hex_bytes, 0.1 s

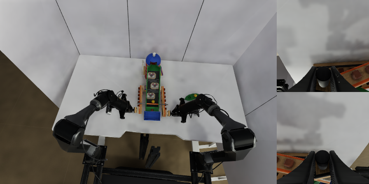R 221 922 374, -50 87 6, -5 4 -100, 18. L -44 904 390, 49 87 5, 4 -8 100, 17. Camera 993, 1 87 49, 100 -1 0

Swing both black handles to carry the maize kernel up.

7F37F87EF80F7FE807FFF7F48087E97EF80380AFFF
